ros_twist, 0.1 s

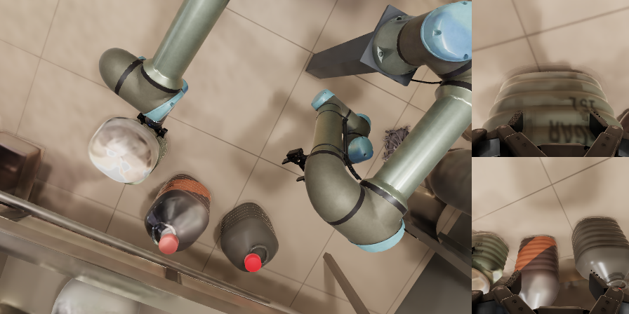R -479 -282 458, -62 30 -72, -43 -90 0, 88. L -626 317 138, -54 14 -83, -26 -96 0, 87. Camera -314 85 1531, -18 -14 -97, 43 -90 5

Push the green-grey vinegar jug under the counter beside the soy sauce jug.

right_twist: {linear: {x: 0.000, y: 0.000, z: 0.000}, angular: {x: 0.00, y: 0.00, z: 0.00}}
right_gripper: {position: 0.088}
left_twist: {linear: {x: 0.009, y: 0.003, z: -0.011}, angular: {x: -0.01, y: -0.05, z: 0.01}}
left_gripper: {position: 0.087}
